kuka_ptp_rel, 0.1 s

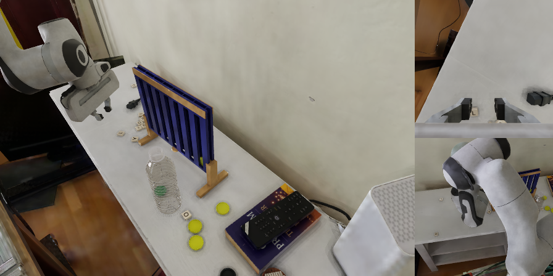R joints 30 46 -13 -133 -35 179 -13, 429 137 58, 7 -16 -98, 92 39 0, 32. Camera 193 -576 566, 50 52 -69, 69 -72 -4

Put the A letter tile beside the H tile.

PTP_REL {A1 0.31, A2 0.38, A3 -2.08, A4 -0.27, A5 -1.63, A6 1.09, A7 -1.38}
GRIP(33.1)
